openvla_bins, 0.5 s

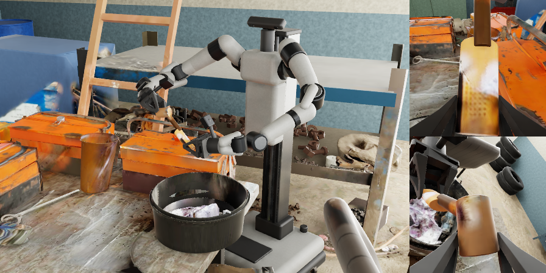R -165 -89 1719, 45 58 -68, -55 -42 -72, 38. L -57 30 1691, -86 -2 51, 49 -29 82, 41. Camera 887, 0 -94 -34

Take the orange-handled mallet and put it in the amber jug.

110 120 133 141 133 141 0 144 128 119 128 128 128 181
